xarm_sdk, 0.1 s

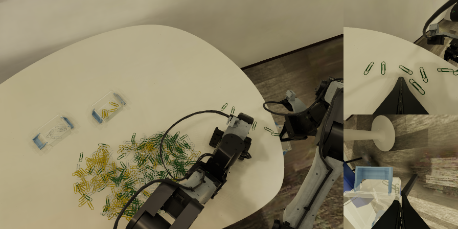R 272 -396 -67, 2 50 -86, -15 -85 -50, 2. L 330 -266 12, 62 -66 -42, -73 -68 0, 0. Camera 16 50 1100, 35 -13 -93, -35 -94 0
right.set_servo_cartesian([272.2, -396.4, -67.5, -149.9, 3.2, -8.2])
right.set_gripper_position(14)
left.set_servo_cartesian([329.8, -266.3, 12.0, 180.0, -65.0, -46.9])
left.set_gripper_position(0)

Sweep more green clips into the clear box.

right.set_servo_cartesian([272.0, -396.4, -67.7, -149.9, 3.2, -8.1])
right.set_gripper_position(0)
left.set_servo_cartesian([328.6, -273.2, -27.4, 182.1, -63.9, -50.2])
